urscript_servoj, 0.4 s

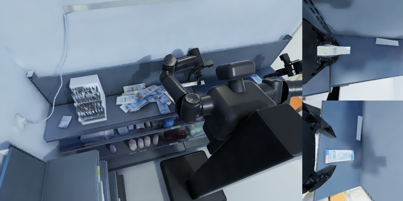R joints 120 -69 -102 -90 -77 34 29, 325 -678 102, 49 3 -87, 4 -100 0, 103. L joints 91 169 88 -89 54 64 -30, 443 -103 55, 2 -31 -95, -100 2 -3, 38. Camera -367 512 1027, 59 -14 -80, -23 -97 0
servoj([2.0951, -1.2071, -1.7803, -1.5770, -1.3509, 0.5863, 0.5029]) # right
rq_move(0) # right
servoj([1.5812, 2.9453, 1.5331, -1.5533, 0.9376, 1.1219, -0.5267]) # left
rq_move(162) # left

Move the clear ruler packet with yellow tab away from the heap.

servoj([1.6277, 2.9839, 1.5656, -1.5189, 0.9434, 1.1431, -0.5035]) # left
rq_move(208) # left
